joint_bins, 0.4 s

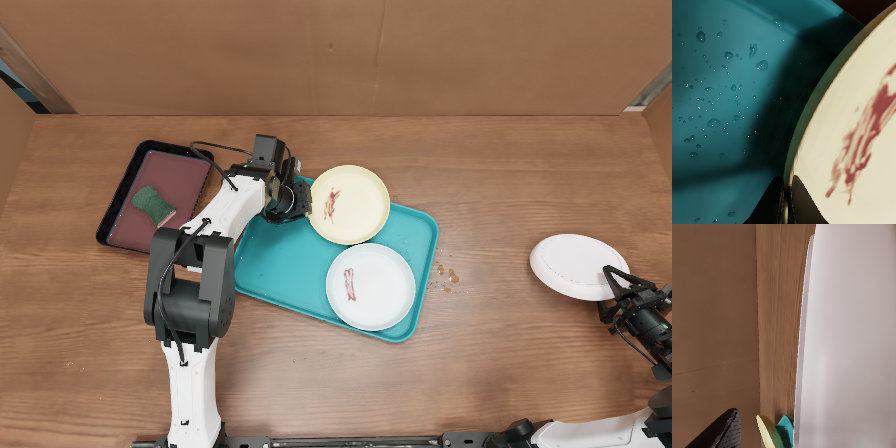R joints -62 107 48 -3 -67 32, 295 -479 98, 90 27 -35, -35 -6 -94, 44. L joints -10 132 96 -37 24 -20, 478 91 29, 19 -46 -87, 6 -88 48, 3. Camera 77 46 859, 40 -2 -91, -2 -100 1

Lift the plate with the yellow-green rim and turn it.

131 139 129 125 147 117 152 128 124 131 124 128 128 0
